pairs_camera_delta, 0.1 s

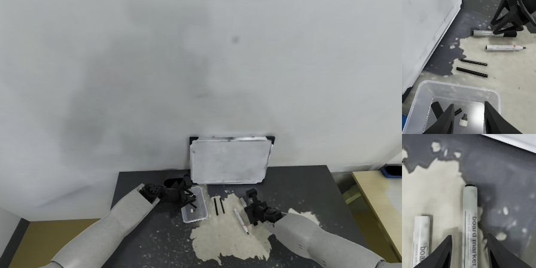R 232 358 963, -24 12 96, 92 -29 27, 35. L -39 276 867, 75 24 62, 35 65 -68, 30. Base. Camera 1001, 2 -65 -76

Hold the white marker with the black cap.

R: position x=-2 y=+5 z=+8 rotation rx=-0.2 ry=-0.1 rz=+0.0 grip=+1 | L: position x=-4 y=+0 z=-4 rotation rx=+0.9 ry=+3.4 rz=+0.7 grip=+1 | base forward=+0 left=+0 turn_left=+0.0
